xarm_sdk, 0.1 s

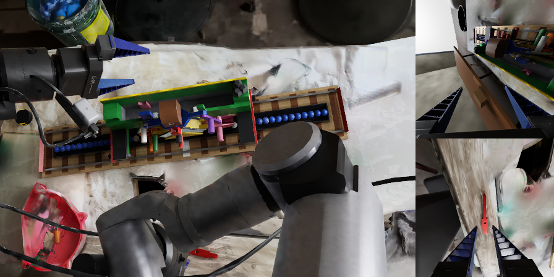R 131 -26 45, 0 1 -100, 98 -18 0, 36. L 460 52 206, 26 -77 -58, -19 55 -81, 102. Camera 142 -205 855, 26 17 -95, 3 -99 -17
right.set_servo_cartesian([131.3, -26.3, 44.7, -180.0, -0.3, 79.5])
right.set_gripper_position(300)
left.set_servo_cartesian([460.2, 52.1, 205.7, -125.8, -0.1, -161.5])
left.set_gripper_position(841)

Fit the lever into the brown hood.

right.set_servo_cartesian([130.4, -27.3, 24.7, -180.0, 0.0, 79.4])
right.set_gripper_position(302)
left.set_gripper_position(850)
